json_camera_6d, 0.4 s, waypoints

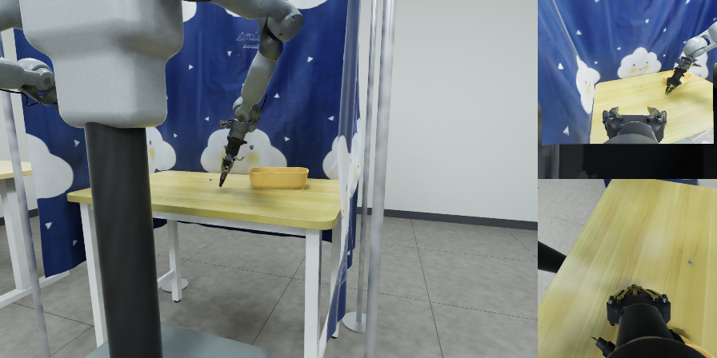R -186 20 1231, -33 93 17, 0 -18 98, 12. L -555 -167 1133, 49 46 74, 80 11 -59, 89. Camera 265, -1 -98 -18
{"right": {"position": [-0.186, 0.020, 1.231], "rotation": [-0.944, -0.326, -0.056, 0.003, -0.178, 0.984], "gripper": 0.012}, "left": {"position": [-0.555, -0.167, 1.133], "rotation": [0.352, -0.881, 0.315, 0.797, 0.106, -0.595], "gripper": 0.089}}

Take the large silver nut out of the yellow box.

{"right": {"position": [-0.186, 0.027, 1.234], "rotation": [-0.944, -0.324, -0.058, 0.002, -0.181, 0.983], "gripper": 0.000}, "left": {"position": [-0.555, -0.167, 1.133], "rotation": [0.352, -0.881, 0.315, 0.797, 0.106, -0.595], "gripper": 0.089}}
